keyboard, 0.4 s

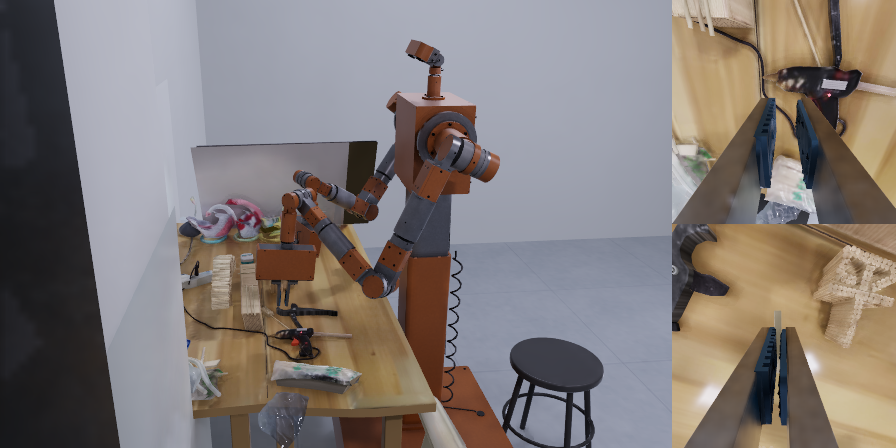R -122 808 1782, -18 98 -7, -47 -3 88, 3. L -148 773 1501, -10 99 -2, 98 10 17, 13. Camera 901, 0 34 94, 100 0 0

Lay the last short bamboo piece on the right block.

R> a106 r1 w10 k3 e14 j4 x3 L> x1
